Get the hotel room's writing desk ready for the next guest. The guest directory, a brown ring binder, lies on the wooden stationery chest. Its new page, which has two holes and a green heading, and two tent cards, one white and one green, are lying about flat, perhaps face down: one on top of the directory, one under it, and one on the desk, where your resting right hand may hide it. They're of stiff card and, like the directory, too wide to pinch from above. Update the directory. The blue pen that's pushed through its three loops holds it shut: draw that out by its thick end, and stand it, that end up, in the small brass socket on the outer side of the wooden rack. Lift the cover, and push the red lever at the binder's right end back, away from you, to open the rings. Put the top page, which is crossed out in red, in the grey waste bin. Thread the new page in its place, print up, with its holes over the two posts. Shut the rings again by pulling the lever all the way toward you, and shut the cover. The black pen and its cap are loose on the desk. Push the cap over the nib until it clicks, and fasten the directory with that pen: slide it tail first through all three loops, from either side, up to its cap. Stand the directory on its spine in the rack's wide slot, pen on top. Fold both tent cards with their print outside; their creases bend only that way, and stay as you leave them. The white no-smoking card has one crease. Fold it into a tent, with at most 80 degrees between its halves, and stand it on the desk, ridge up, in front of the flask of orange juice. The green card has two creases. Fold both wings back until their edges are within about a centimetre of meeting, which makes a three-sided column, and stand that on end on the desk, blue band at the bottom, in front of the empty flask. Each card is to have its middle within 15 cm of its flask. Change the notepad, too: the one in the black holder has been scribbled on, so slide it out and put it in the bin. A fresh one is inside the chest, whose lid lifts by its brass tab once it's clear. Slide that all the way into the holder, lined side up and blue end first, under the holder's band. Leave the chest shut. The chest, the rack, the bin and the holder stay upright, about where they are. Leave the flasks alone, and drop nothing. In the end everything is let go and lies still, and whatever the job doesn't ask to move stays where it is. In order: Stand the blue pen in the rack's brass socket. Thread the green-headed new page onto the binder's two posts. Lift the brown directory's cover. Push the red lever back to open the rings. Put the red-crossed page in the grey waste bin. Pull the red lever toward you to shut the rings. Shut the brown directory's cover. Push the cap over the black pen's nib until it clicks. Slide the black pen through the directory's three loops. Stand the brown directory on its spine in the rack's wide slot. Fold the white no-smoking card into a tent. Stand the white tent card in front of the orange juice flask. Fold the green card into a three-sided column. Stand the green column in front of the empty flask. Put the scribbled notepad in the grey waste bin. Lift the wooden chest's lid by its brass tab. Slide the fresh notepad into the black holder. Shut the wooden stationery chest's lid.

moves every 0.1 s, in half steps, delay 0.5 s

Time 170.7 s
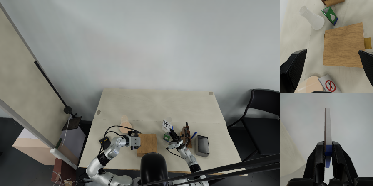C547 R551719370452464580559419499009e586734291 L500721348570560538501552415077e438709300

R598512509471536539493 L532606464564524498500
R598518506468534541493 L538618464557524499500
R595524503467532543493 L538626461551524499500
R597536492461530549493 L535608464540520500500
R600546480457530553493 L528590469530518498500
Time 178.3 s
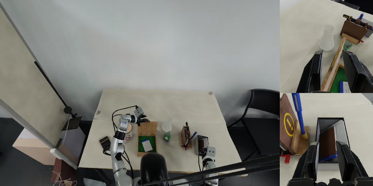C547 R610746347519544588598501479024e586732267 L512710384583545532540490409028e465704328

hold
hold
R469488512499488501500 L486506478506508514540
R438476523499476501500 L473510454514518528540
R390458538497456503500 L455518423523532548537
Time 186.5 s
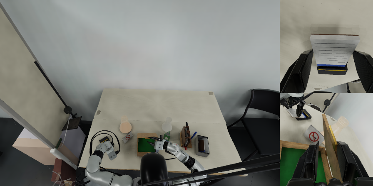C547 R512727352412522543522440577025e585728304 L439768352483595527418501443058e438703300

R498582473549490475500 L499496501
R500578480542492477500
R501576484539494477500
R500562489528496483500
R501548493517498488500
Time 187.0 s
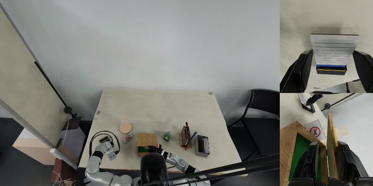C547 R511741343412515544506409542025e587732294 L438768352483595528418502443058e438704300

R503538494510498493500
R503534494507498493500
R501524496503500494500
R501516496
R500498494
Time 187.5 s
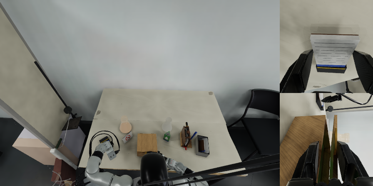C547 R511753340411513544492401513025e585735291 L438767353482594528418502442058e438704299

R500488494
R501486482
R501490467
R516488455
R531480452
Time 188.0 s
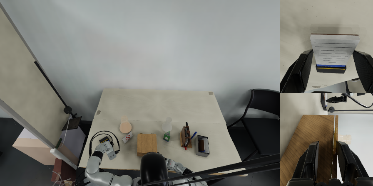C547 R511757340411514543489401508025e585736291 L438767353482594528418502442058e438704299

R555468464
R565456477
R559460488
R544466490499500507500
R521480496499500507500
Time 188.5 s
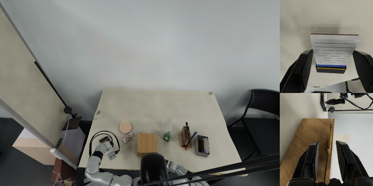C547 R514754335412515544487401509025e587733288 L438767353482594528418502442058e438704299

R508492494
R501500496
R501504496
R501506496
R501506496
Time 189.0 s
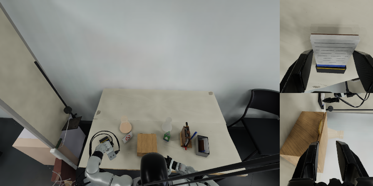C547 R526747332411515544486401507025e595720283 L438767353482594528418502442058e438704299

R501506496
R500504497
hold
hold
hold
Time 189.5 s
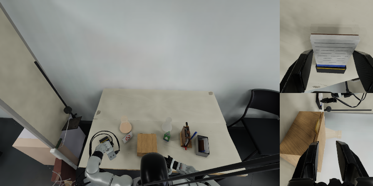C547 R526746331411514543488401506025e595718283 L438767353482594528418502442058e438704299

R468516505501502499500 L497508503499500501490
R435530512 L493516504497500503490
R415540518 L493516504
R420552516501500493500 L493510501
R451546530500500492500 L492506506
R476534541500500492500 L489504511
R498530531500500492500 L486504517
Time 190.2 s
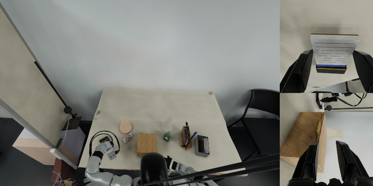C547 R523747332412512545490401508025e593722283 L438768353482594528418502442058e438704300

R499528513 L486502517500500503490
R499528501 L490502510
R497524500 L494502506
R499516499 L497500503
R501516499
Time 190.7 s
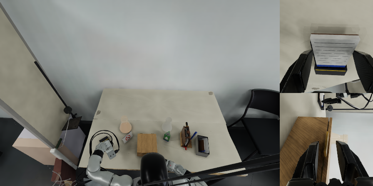C547 R511754339412513546489401506025e585737289 L436769355482594527419501442058e438706302

R501514499500498494500
R501514499500498494500
R501514499499498493500
R501514499500498492500
R501514499499500493500
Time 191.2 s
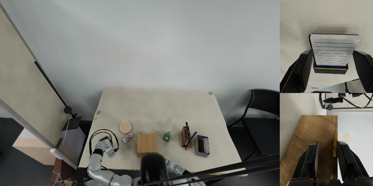C547 R510757340412511546491401507025e583738290 L435769356481594527419501441058e439706303

R501512499500500494500
R501510499
R501510499
R501510499
R501510499
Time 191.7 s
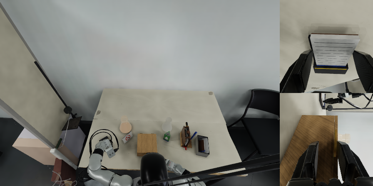C547 R510757340412511545491401506026e583738290 L435769357481594527419500442058e439706304

R501510499
R501510499
R501510499
R501510499
R501510499
R501510499
R501510499
R501496499 L497502506
R501480499 L492504511503498503490
R501480484 L490504513
R501482470 L490504513
R517472460 L490502513
R531462457 L490502513501500501490
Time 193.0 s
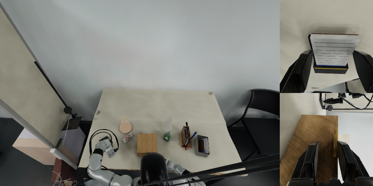C547 R510757340412511545490401505026e583738290 L435769357480594527419500442058e439706304

R553448468504498504500 L494502506
R562432485507498510500 L497502503
R555436495506498511500
R540442500506500514500
R517456503506500514500
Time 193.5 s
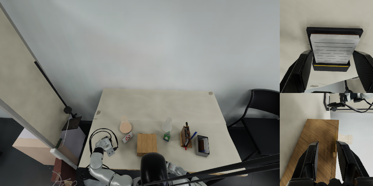C547 R513757334413518545484402510025e586735286 L433770360479593528419500441058e440707306

R504468504506500511500
R496476504504500510500
R496480504503500508500
R496480504503500508500
R496482501503500508500
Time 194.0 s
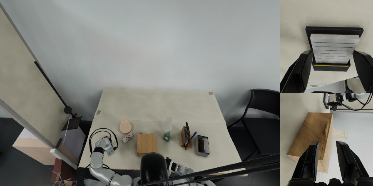C547 R526751330413519545483402509025e594721281 L432770360478593529419500441058e441708306

R496486501503500506500
R497492500
R499496501
hold
hold
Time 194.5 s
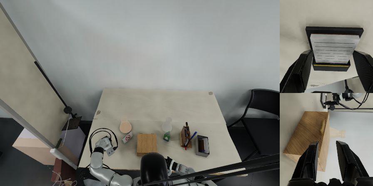C547 R526749331412517545485401508025e594720281 L432770360478593529419500441058e441708306

hold
L497502503
L497502506
L497502506
hold
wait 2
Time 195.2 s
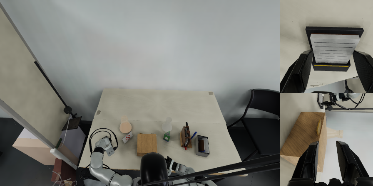C547 R525747331412514545487401507025e594720281 L432770360478593529419500441058e441708306

hold
L500502500500500500520
L499502499499500499520
L500500500499500499514
hold
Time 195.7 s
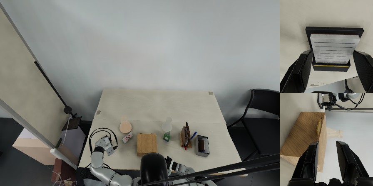C547 R525747331412514545487401507025e594720281 L432770361478593529419500441058e441708307

hold
hold
hold
hold
hold
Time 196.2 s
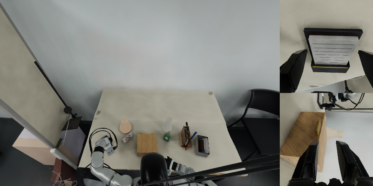C547 R525747331412514545487401507025e594720281 L432771361478593528419499441076e441708307

L501486496
L504474493
L511454489
L520442488
L524430484
L528428483
L527440487
L524456490
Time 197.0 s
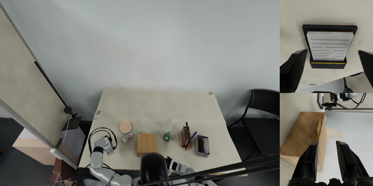C547 R525747331412514545487401507025e594720281 L431767360477593528420498441076e440707306

L517478494
L510490498
L506496500
L504496501
L504496501
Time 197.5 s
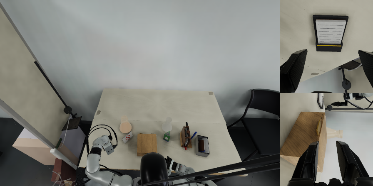C547 R525747331412514545487401507025e594720281 L434753357477593529420499440076e439701301

L504498501
L504498501
hold
hold
hold
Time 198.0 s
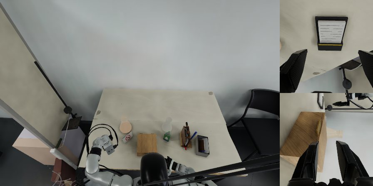C547 R525747331412514545487401507025e594720281 L435752356478593528419499441076e438700301

hold
hold
hold
hold
hold
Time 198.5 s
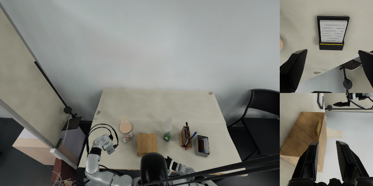C547 R525747331412514545487401507025e594720281 L436751357479593529419500441076e438700301

hold
hold
hold
hold
hold
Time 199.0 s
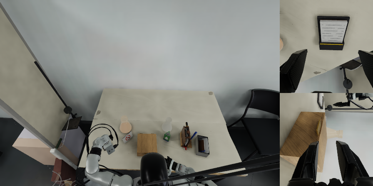C547 R525747331412514545487401507025e594720281 L436751357479593529419500441076e438700301

hold
hold
hold
hold
hold
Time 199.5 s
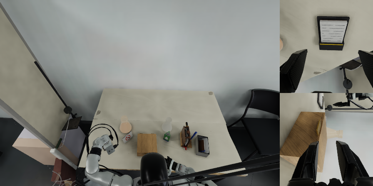C547 R525747331412514545487401507025e594720281 L436751357479593529419500441076e438700301

done
